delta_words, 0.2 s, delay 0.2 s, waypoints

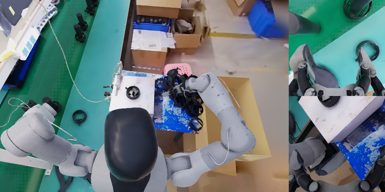R 161 859 511, -68 71 18, 62 43 65, 125. L -577 961 374, -42 86 29, 59 2 81, 86. Camera 1163, 2 87 49, 100 -3 0

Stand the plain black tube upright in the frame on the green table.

R tipaway 0 open 1 L left 71 up 4 near 45 tipaway 4 ccw 12 tipleft 7 close 2
